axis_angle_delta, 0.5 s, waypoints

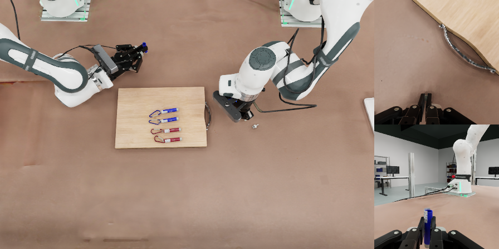R 256 -146 88, -63 77 0, 77 63 -1, 13. L 488 198 17, 7 -9 -99, -77 -64 0, 7. Camera 872 23 1030, -32 0 -95, -1 100 0

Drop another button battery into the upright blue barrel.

right position: 0.0 0.0 0.0; rotation: -0.20 0.95 -0.24 0.2; gripper: 0.0
left position: -3.7 -4.6 6.7; rotation: 0.84 0.51 -0.19 2.1; gripper: 0.0
